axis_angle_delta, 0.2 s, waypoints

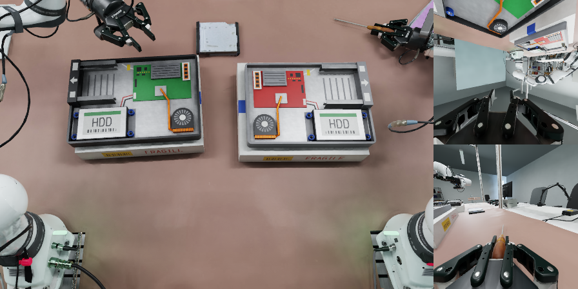R 725 -549 36, 48 85 -21, 87 -49 1, 24. L 455 203 328, -71 -70 -4, 71 -71 0, 40. Camera -95 19 1042, 35 0 -94, 0 -100 0

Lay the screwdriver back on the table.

right position: -0.1 0.0 0.0; rotation: -0.04 0.71 0.71 0.2; gripper: 5.3
left position: 0.0 0.0 0.0; rotation: 0.80 -0.48 -0.37 0.1; gripper: 3.9
